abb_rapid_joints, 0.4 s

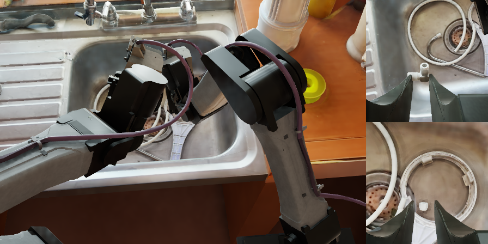R joints 29 131 60 26 15 14, 432 -29 -130, 72 11 -69, 16 -99 0, 22. L joints -44 72 40 -11 -37 -6, 292 90 80, 84 3 -54, -18 -92 -34, 18. Camera -117 4 701, 50 -4 -87, -8 -100 0
T_ROB_R: MoveAbsJ [29.2,131.4,60.0,26.3,14.7,14.0], vmax, fine, tool0;
T_ROB_R: g_MoveTo 22.1;
T_ROB_L: MoveAbsJ [-43.6,71.7,39.5,-10.6,-37.2,-5.6], vmax, fine, tool0;
T_ROB_L: g_MoveTo 18.5;

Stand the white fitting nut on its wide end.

T_ROB_R: MoveAbsJ [30.3,136.6,59.9,30.0,17.9,17.6], vmax, fine, tool0;
T_ROB_R: g_MoveTo 22.0;
T_ROB_L: g_MoveTo 0.0;
